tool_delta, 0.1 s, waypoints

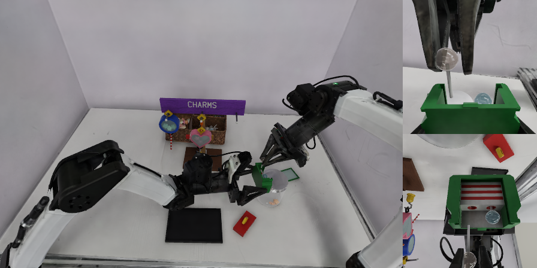R 187 468 425, -64 76 -10, 13 -3 -99, 13. L 173 537 406, 99 3 14, 14 -3 -99, 74. Camera 691, 1 67 75, 100 -2 0

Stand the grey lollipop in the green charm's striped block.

R505504508500500498496 L499499500500500500494
